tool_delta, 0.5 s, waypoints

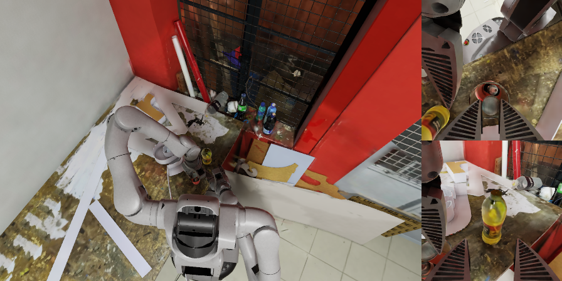R 14 1357 552, -26 58 78, 93 -8 37, 78. L -86 1367 516, 0 100 -1, -81 0 -59, 28. Camera 1529, 1 88 47, 100 -1 0

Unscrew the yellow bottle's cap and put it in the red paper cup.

R500500500500500500501 L495496500501499500515
